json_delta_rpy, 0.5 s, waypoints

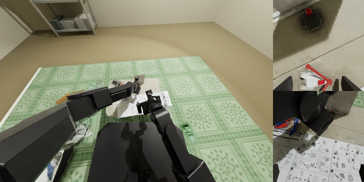R 413 -31 188, 73 29 -62, 37 -93 0, 99. L 587 37 25, 35 -15 -92, -39 -92 0, 58. Base. Camera 218 26 645, 50 0 -86, -1 -100 0

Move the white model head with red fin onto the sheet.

{"right": {"position": {"x": 0.2, "y": -0.1, "z": 0.1}}, "left": {"position": {"x": -0.3, "y": 0.5, "z": -9.1}, "rotation": {"roll": 0.2, "pitch": 0.2, "yaw": 0.1}}}
